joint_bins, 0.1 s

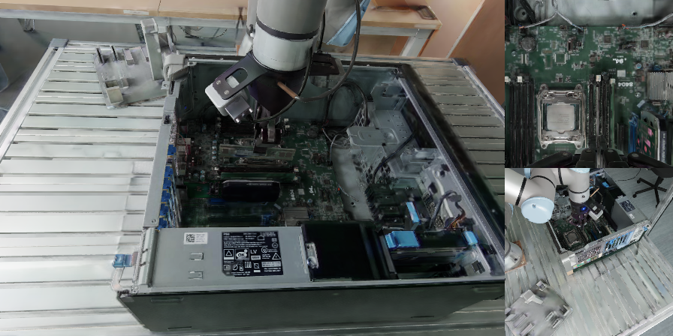R joints 64 -96 132 -128 -92 66, 392 -54 99, 1 -6 -100, 100 -1 1, 1. Camera 753 -122 494, -62 10 -78, 6 99 8

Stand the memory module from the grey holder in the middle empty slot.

128 129 129 127 128 128 0
